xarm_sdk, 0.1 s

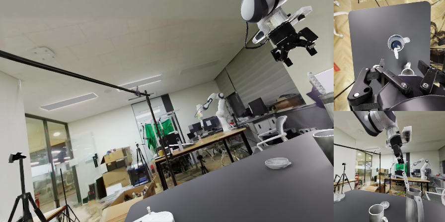R 522 -207 387, 13 -24 -96, -99 -4 -12, 88. Camera 15 395 268, 98 -3 20, 4 -94 -33
arm.set_servo_cartesian([522.0, -207.0, 387.0, -172.7, -14.2, -89.2])
arm.set_gripper_position(850)

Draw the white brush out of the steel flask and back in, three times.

arm.set_servo_cartesian([521.0, -208.7, 388.0, -172.7, -14.1, -89.2])
